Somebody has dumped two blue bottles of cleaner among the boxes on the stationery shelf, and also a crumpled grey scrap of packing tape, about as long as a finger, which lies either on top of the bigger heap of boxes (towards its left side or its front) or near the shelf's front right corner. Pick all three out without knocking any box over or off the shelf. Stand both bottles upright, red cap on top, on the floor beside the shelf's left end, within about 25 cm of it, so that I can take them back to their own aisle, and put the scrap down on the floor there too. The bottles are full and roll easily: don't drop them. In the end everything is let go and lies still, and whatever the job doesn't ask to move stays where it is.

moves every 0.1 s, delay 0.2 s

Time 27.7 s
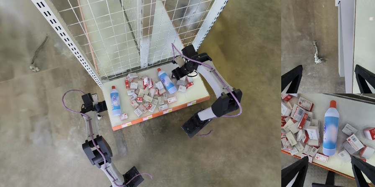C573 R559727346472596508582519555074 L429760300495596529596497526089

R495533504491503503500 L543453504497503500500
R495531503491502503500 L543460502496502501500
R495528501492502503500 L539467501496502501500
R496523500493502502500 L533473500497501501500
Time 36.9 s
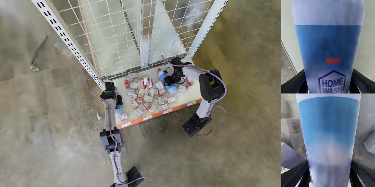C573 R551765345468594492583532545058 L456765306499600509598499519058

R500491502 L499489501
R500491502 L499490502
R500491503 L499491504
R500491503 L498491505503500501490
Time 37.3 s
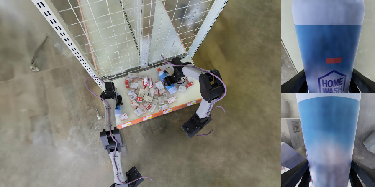C573 R551765345468594492583532545058 L456764305500600507598499519058

R500491503 L498491506504500501490
R500491503 L498491506503500501490
R500491503 L498491506503500501490
R500491503 L498491506504500501490
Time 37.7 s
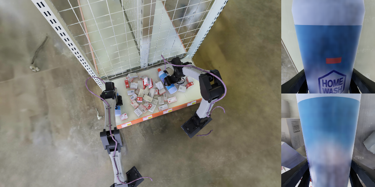C573 R552765344468594492583532545058 L456764305500600507598499519058

R500491503 L498491506504500501490
R500491504 L498492506504500501490
R500491504 L499492505503500501490
R500492504 L499492505503500501490
R499492504 L498491505504500501490
R499492504 L498491506504500501490
R499492504 L498492506504500501490
R499492504 L499492505503500501490
R499492504 L499492505503500501490
R499492504 L498492505504500501490
R499492504 L498491506504500501490
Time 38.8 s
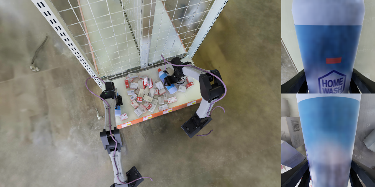C573 R552765344469595491584532545058 L456764305500600506598499519058

R498493505503500501490 L499492506504500501490
R496494507503500502490 L499492505503500500490
R495483509504500503490 L498479508506500501490
R494472510505500504490 L497466512509500502490
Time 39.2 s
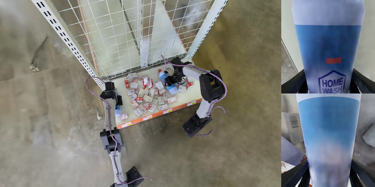C573 R553764343471595490584531544058 L456764305500600506598499519058

R494457512505500506490 L488457514512500501490
R493447513506500508490 L480448516515499500490
R490444510507497510490 L472448515516499499490
R487446504507494512490 L463447513517499498490
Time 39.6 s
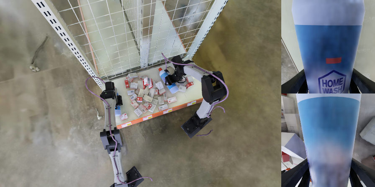C573 R552753345469595493584530545058 L455763305500600507598499519058

R486454500506493513490 L463447512517499499490
R482455498507491514490 L462448511517500499490
R478454498508490515490 L463451511518501498490
R479461500508492514490 L473454513517502498490
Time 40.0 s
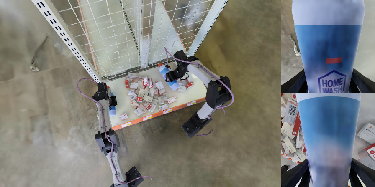C573 R551742344464593495580533550058 L444761304502599510597496524058

R474462501509491515490 L469458513517502499490
R469464499508489516490 L465459511518502499490
R462465497509488517490 L460461512520502499490
R458463497509487518490 L454463511521501499490
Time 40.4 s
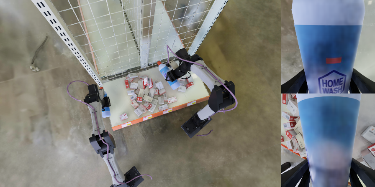C573 R547733342458591496575537555058 L435760302506599514596491525058

R455465496510487519490 L451463513522501500490
R452466497510487520490 L452462516524501501490
R451469496510487521490 L454462523528502503490
R449469497510487521490 L455463529531503504490
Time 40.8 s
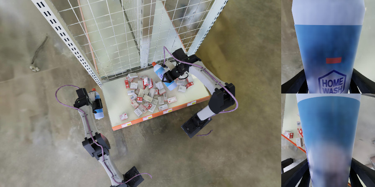C573 R537727337451587493564542565058 L419760300508597523595485528058

R448469498511487522490 L459462535534503505490
R447468498511487522490 L460455543537503507490
R446469498510488522490 L463451549540504509490
R457471503509491520490 L473446545535504510490
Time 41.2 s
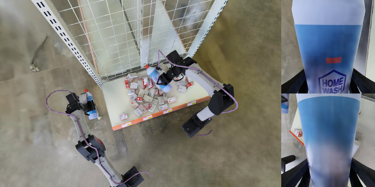C573 R528725332445583490553544572058 L409764301508593536594481528058

R456472503509491520490 L475444547536505511490
R465475507507494518490 L481441540530505510490
R471477509507495516490 L483438536527504509490
R464476504507493518490 L479437537530504511490
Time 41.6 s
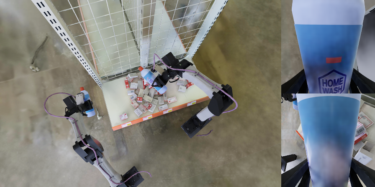C573 R520723330440579488545545577058 L404767307506587549594479525058

R456476501507491519490 L474438540535503512490
R458477501507491519490 L476439537532503511490
R465478504506493517490 L479435532528503511490
R473481510505496515490 L482431531526503510490
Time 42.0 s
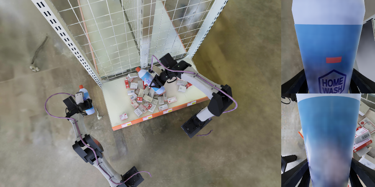C573 R515721327437577487539546580058 L402768310504582558595479523058

R477483512505497513490 L486433529524503509490
R467482507506494516490 L483435531528503511490
R457480502506491518490 L479436535534503513490
R458480502506491518490 L480435533532503512490
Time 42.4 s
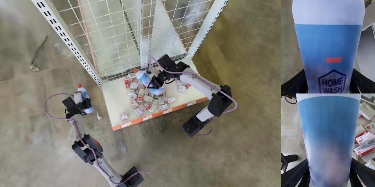C573 R513721326436575486537546581058 L400767313502578562595479522058

R464480504505493517490 L480429531529503512490
R473479509505495516490 L481425530527504512490
R477480511505497515490 L484427527525504511490
R478481511505497514490 L487431525523504510490
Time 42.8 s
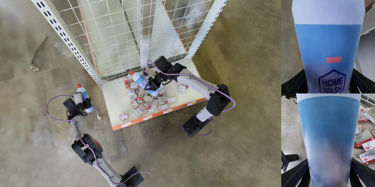C573 R508721324434573484531547583058 L399768315500573569596480521058

R479481511505497514490 L487432523522504510490
R468480505506494516490 L483433527528504512490
R468480505506494516490 L484433526527504512490
R470480505505494516490 L484433525526504512490
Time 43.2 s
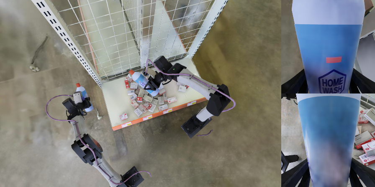C573 R508720324433573484531546583058 L398767316500571571596480520058

R474481507505495515490 L485432523524504511490
R477481509504496514490 L486433523523504511490
R466480504505493517490 L483434525528504512490
R456479498506490519490 L481436527534504514490
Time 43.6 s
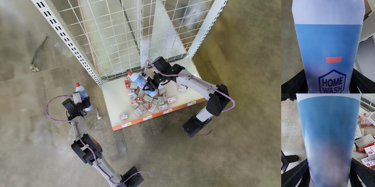C573 R505720323432572483528546584058 L397766317499567574596480520058

R446478492507487522490 L478436528539504517490
R442475489508486524490 L477437526542504518490
R441472489508486525490 L477438525543505520490
R442471491508487526490 L479443521544505521490
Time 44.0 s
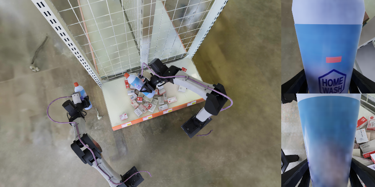C573 R498721318431569479520546586058 L394765319496556583597482518058

R442470491508487526490 L483446516543505521490
R443471489508487527490 L487448510543505521490
R443471487508486527490 L489446506543505522490
R443471486508486528490 L492445501544505524490
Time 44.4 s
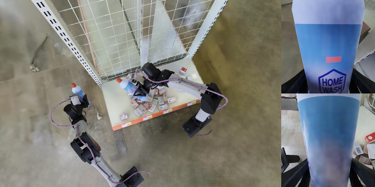C573 R487721313427563474507545589058 L390769322492536593598484515058

R443471485508486528490 L494445496544504525490
R445472484509486529490 L498445492545503526490
R446472483509485529490 L500442490545502527490
R447474483509485530490 L500445493540502526490
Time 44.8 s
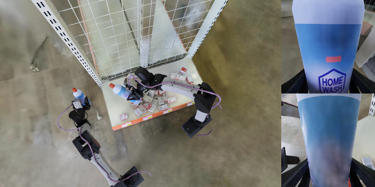C573 R476723306424557468494543590058 L389779320490516598598486513058

R449475483508485530490 L501458494531502522490
R459472489508488528490 L500460494523502518490
R463473490508489527490 L500470494516501513490
R466472492508489527490 L500478494511501509490
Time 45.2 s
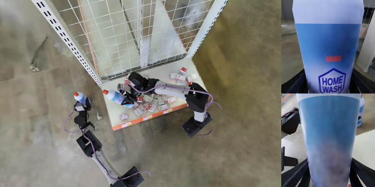C573 R467727300423551462482540590058 L389778320490493599599496510058

R466474491508489527490 L500485494508501507490
R469475492508489525490 L500488494507501505490
R472475492508490524490 L500492494505501504490
R474473493508490524490 L500494494504501503490
